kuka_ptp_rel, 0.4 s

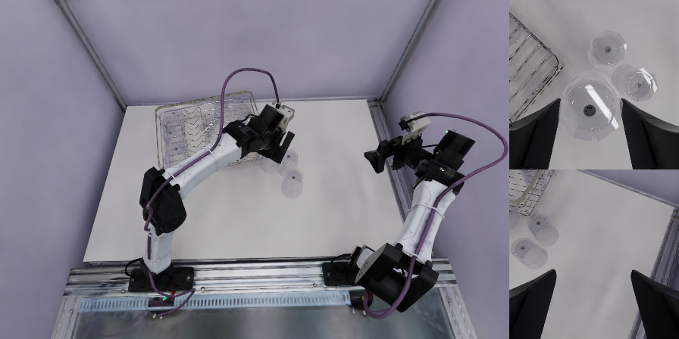R joints -37 64 62 -38 -57 -35, 298 -365 280, 85 41 -34, 44 -90 0, 90. L joints -47 116 109 -43 -7 -8, 364 -60 191, 53 -39 -75, -59 -81 -1, 68. Camera -156 -6 947, 51 1 -86, -3 -100 -2

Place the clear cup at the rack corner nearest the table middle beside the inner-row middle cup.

L: PTP_REL {A1 -6.90, A2 -0.37, A3 -1.87, A4 -0.46, A5 -6.92, A6 -7.62}
L: GRIP(28.0)
